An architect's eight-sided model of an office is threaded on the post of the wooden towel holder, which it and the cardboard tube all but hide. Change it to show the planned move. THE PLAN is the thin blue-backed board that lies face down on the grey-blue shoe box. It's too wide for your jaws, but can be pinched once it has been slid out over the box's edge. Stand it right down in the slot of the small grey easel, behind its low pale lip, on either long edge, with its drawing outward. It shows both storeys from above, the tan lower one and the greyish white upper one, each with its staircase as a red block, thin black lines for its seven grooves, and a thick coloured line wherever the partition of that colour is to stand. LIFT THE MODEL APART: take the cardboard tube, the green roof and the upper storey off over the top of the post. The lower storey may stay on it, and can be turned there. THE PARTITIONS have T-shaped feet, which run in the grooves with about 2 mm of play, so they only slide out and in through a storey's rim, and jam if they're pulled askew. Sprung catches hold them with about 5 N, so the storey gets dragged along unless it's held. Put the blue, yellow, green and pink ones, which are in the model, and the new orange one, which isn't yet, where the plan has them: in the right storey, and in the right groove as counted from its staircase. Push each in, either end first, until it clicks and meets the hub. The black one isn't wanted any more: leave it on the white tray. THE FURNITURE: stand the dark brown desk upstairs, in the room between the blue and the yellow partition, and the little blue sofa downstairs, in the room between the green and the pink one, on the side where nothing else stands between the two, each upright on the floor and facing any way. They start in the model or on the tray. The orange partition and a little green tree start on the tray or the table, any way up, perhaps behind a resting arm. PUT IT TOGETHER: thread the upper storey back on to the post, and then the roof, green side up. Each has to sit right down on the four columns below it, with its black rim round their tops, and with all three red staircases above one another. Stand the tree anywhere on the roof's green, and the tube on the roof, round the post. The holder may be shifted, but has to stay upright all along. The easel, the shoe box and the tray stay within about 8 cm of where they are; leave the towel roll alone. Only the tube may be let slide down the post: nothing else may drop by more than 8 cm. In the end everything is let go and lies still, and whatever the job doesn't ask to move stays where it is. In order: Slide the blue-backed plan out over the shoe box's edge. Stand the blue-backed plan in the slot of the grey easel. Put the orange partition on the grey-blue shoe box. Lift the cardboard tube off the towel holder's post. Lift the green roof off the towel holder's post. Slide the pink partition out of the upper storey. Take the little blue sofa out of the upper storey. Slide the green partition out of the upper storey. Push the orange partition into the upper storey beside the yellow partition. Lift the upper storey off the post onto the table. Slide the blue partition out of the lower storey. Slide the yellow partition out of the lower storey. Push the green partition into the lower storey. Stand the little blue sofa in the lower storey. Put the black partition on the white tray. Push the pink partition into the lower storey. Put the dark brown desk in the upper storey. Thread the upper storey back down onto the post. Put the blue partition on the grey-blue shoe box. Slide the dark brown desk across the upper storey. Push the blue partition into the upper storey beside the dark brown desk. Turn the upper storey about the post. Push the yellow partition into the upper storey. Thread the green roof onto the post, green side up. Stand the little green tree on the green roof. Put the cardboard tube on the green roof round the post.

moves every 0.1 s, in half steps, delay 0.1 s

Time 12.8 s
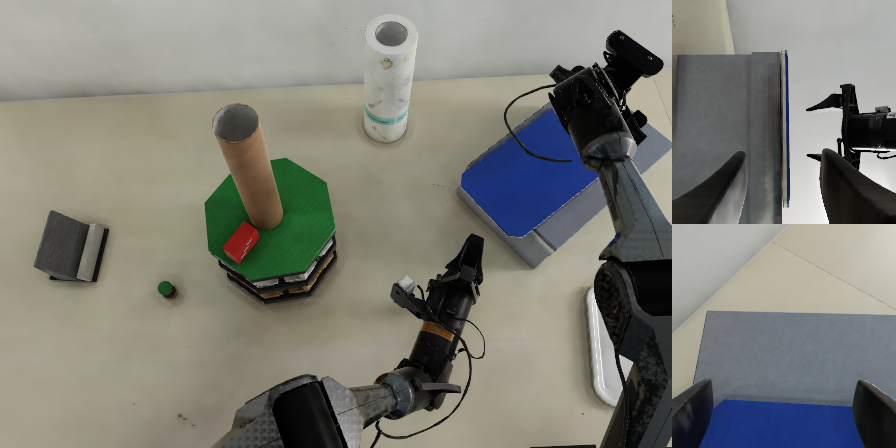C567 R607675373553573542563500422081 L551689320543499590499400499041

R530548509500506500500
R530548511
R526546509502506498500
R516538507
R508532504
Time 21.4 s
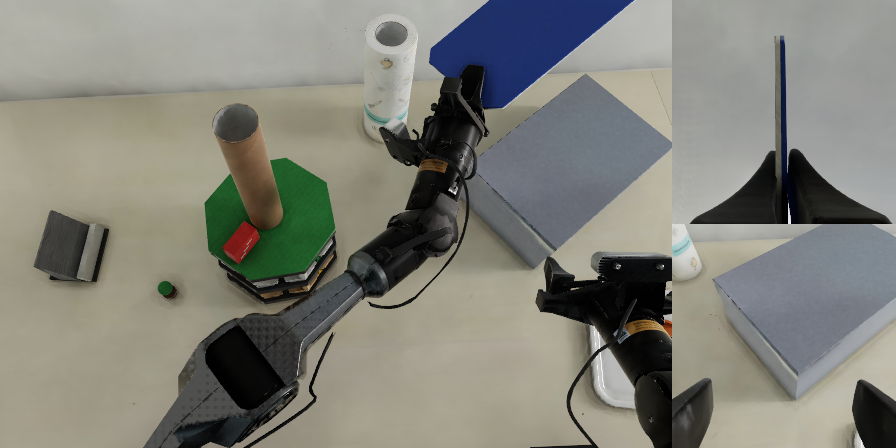C567 R581664305500561580600502498081 L542630362537488592467406501005

L419374524495516478496
L413378518493516478496
L408384508491518480496
L402390500491520482496
L394400487491520486496
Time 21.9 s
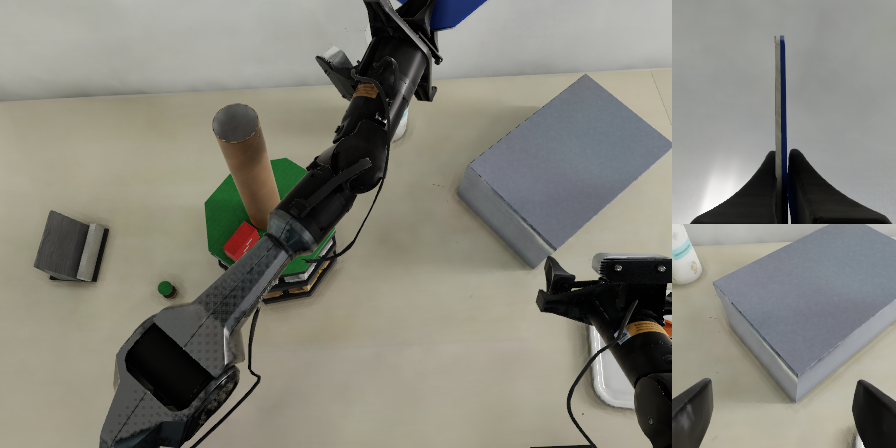C567 R581664305500560580600503497081 L522604367544486589454412508005

L391414481489520487496
L385436473482520489496
L381454467478520491496
L376478460472518493496
L372494456472516497496
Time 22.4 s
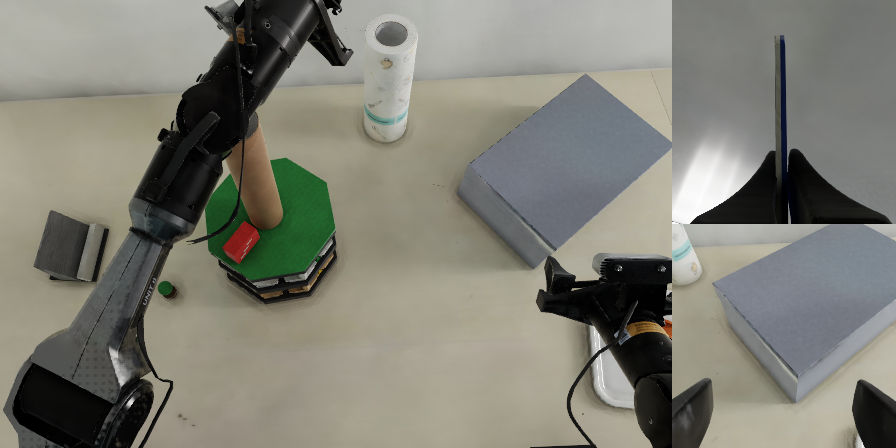C567 R581664305500559580600503497081 L495587361553490584449417522005

L370520454468512497496
L370538454464510496496
L376558458460506492496
L378570462458504490496
L381582467457498486496
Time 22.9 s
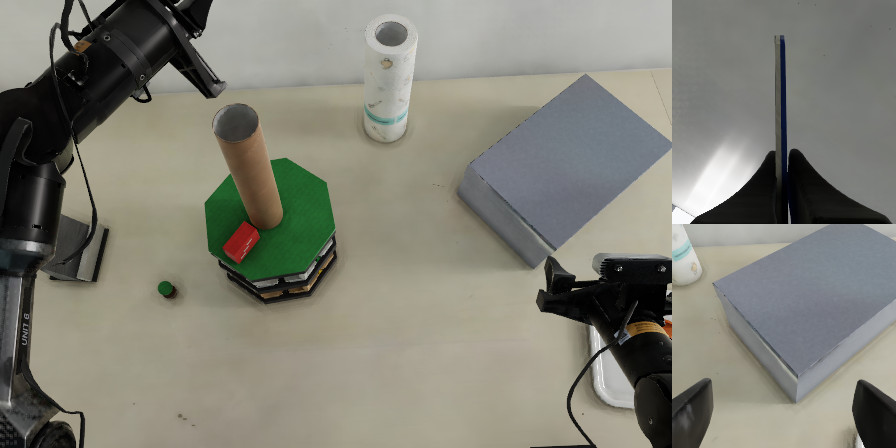C567 R581664305500559580600503497081 L465593353556508583449425542005

L383588469457496484496
L385592471459492480496
L387594471459490478496
L387596471461488476496
L389596471463486474496
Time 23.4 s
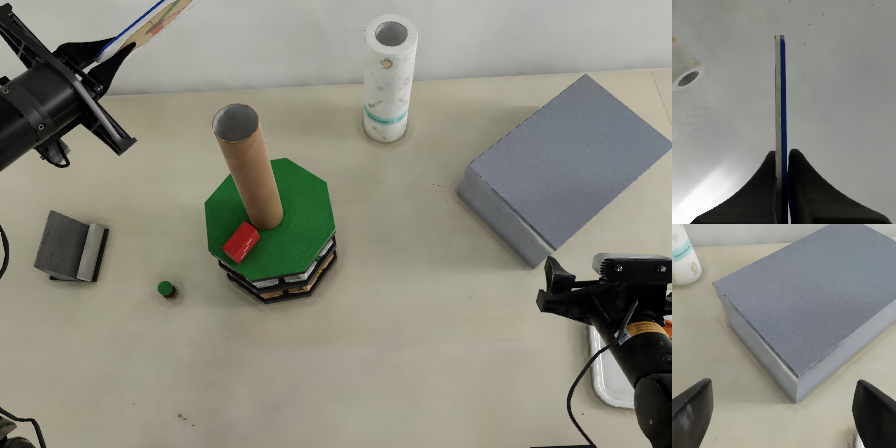C567 R581664305500559580600503497081 L439611346551526582439444555005

L391596469465484470496
L393598469465482468496
L393600465467480466496
L393606465468478464496
L396612461468478462496
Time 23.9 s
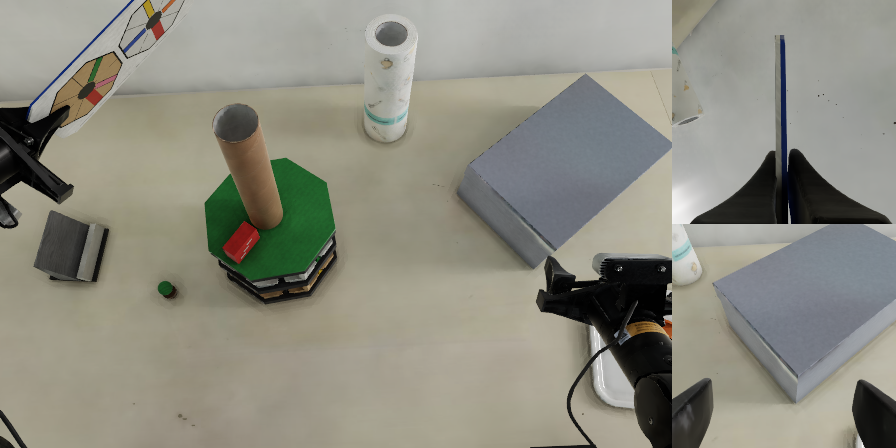C567 R581664305500559580600503497081 L414630338542536583423467554005

L396614459468476460496
L400614453470474459496
L404614450472472457496
L411614442476472455496
L413614438478470453496
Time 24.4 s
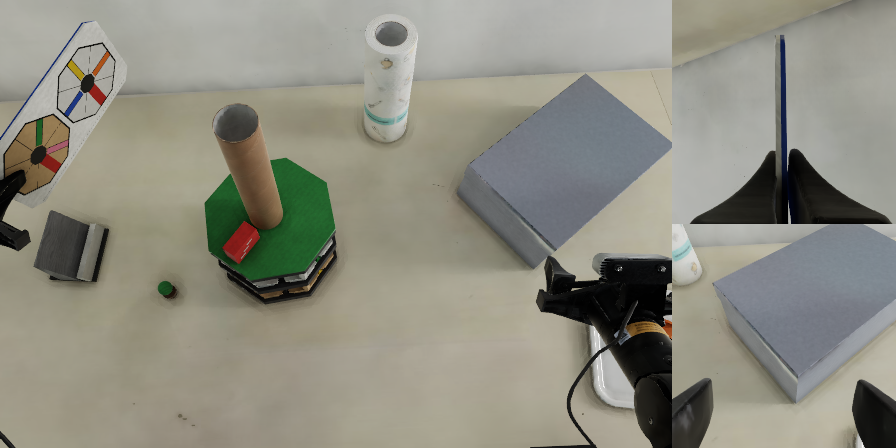C567 R581664305500559580600503497081 L392652327534544583409495540005

L419616432480470453496
L425616429480470453496
L435616425482470453496
L444614421484468453496
L461594434488474459496
